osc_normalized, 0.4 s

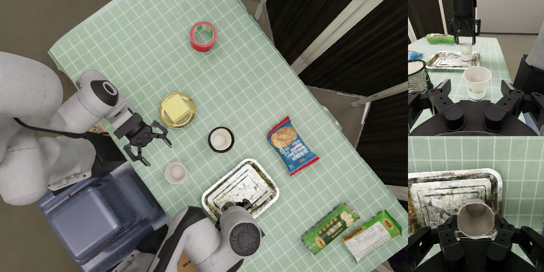R 371 -211 103, -1 0 -100, -100 -6 1, 64. L 276 73 123, 14 -93 -34, -99 -15 0, 85. Camera 391 -19 1036, 5 7 -100, 84 -54 0

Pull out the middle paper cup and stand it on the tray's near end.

[-0.003, -0.003, -0.005, 0.000, 0.000, 0.000, -0.99, 0.000, 0.000, 0.000, 0.000, 0.000, 0.000, -0.99]
